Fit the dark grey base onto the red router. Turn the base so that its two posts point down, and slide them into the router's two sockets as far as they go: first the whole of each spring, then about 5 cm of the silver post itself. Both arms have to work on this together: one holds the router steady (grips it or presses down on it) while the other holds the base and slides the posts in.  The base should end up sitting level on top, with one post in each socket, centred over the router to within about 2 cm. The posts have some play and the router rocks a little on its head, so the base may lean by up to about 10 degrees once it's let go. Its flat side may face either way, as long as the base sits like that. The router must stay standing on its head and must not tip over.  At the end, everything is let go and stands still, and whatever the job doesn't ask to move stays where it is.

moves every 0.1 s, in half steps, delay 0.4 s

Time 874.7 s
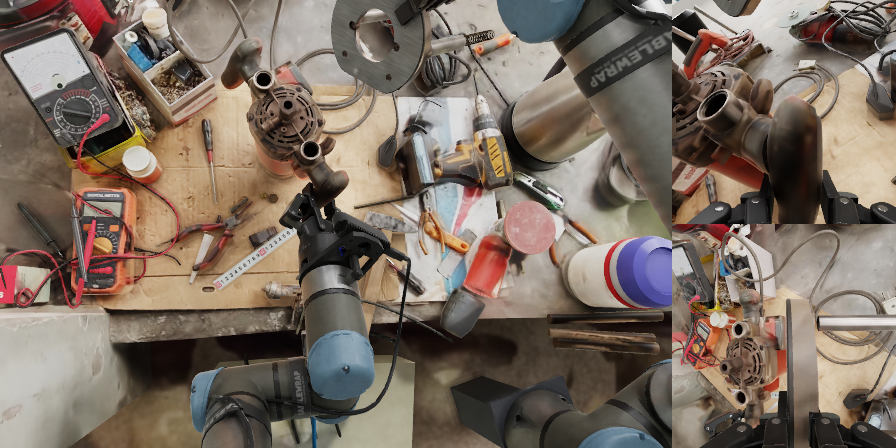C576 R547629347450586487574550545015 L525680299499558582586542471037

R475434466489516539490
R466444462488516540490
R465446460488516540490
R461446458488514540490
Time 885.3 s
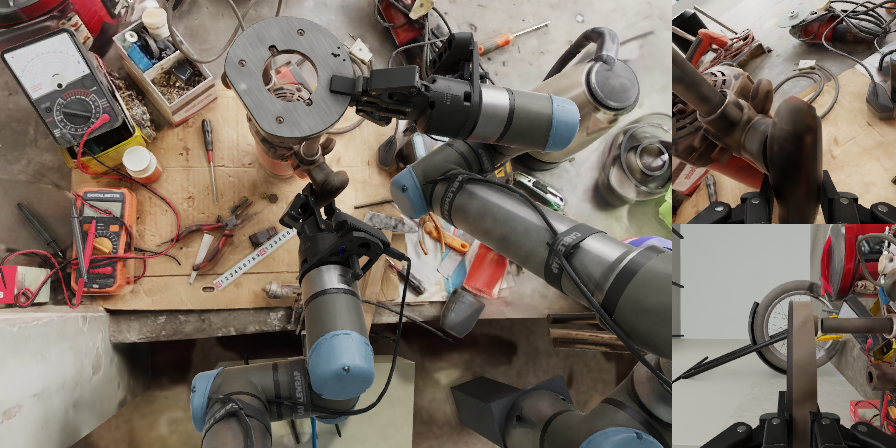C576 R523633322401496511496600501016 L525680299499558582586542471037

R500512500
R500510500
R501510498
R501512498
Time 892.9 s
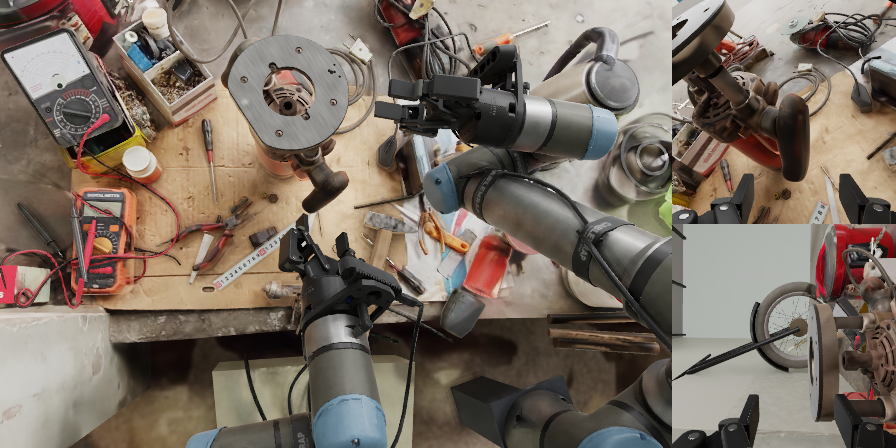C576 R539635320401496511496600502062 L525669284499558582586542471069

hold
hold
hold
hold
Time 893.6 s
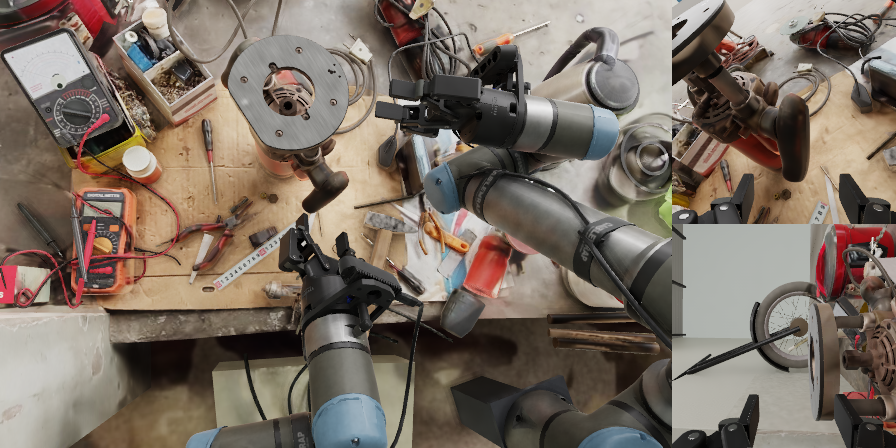C576 R540634320401496511496600502062 L525669284499558582586542471069

done
